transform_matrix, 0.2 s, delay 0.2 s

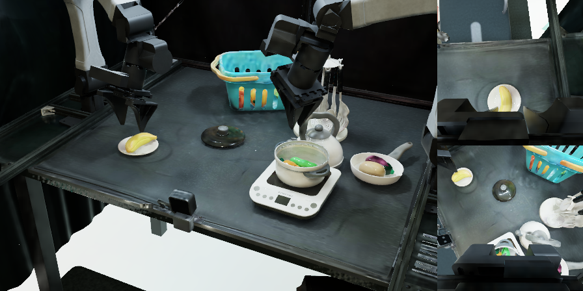R -89 -156 139, 23 37 -90, 84 -54 -1, 20. L -116 249 63, -40 10 -91, 12 99 6, 58. Camera -1070 -435 656, 79 37 -49, 42 -91 -1
right matrix: 0.489 0.842 0.226 -0.089 0.755 -0.539 0.375 -0.156 0.438 -0.012 -0.899 0.139; gripper: 0.020
left matrix: -0.908 0.117 -0.403 -0.116 0.084 0.991 0.100 0.249 0.411 0.057 -0.910 0.063; gripper: 0.058

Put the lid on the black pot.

right matrix: 0.299 0.943 0.147 -0.060 0.863 -0.333 0.380 -0.089 0.407 0.013 -0.913 0.119
left matrix: -0.898 0.118 -0.424 -0.109 0.105 0.993 0.055 0.259 0.428 0.005 -0.904 0.099
